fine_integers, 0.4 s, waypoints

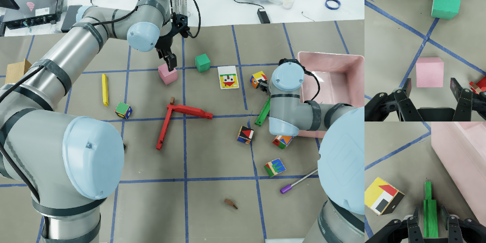R 628 -361 21, 35 -24 -90, -56 -83 1, 43. L 748 59 95, 0 -1 -100, -87 -50 0, 72. Camera 177 -20 801, 41 3 -91, -2 -100 -4
62828,-36075,2051,28144,-8574,6265,4322,74779,5872,9457,27157,-15677,31,7202

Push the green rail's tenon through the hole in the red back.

62857,-36042,1999,28161,-8561,6297,383,74763,5878,9453,27157,-15676,16,7150
